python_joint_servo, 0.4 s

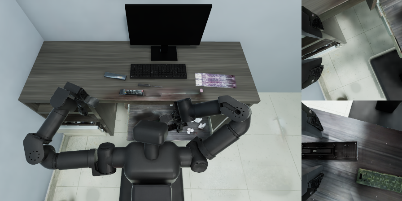R joints 27 -140 -42 -149 -75 48 29, 265 -173 31, 1 0 -100, 95 30 1, 62. L joints 134 82 158 -122 14 4 -104, 320 408 173, 0 0 -100, -91 42 0, 44. Camera -148 3 1159, 48 0 -88, 0 -100 0
right.servo_j([0.464, -2.449, -0.728, -2.597, -1.310, 0.840, 0.502])
right.gripper.move(0.062)
left.servo_j([2.337, 1.428, 2.756, -2.126, 0.247, 0.077, -1.809])
left.gripper.move(0.044)

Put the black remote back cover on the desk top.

right.servo_j([0.518, -2.468, -0.716, -2.590, -1.304, 0.836, 0.455])
right.gripper.move(0.028)
left.gripper.move(0.045)
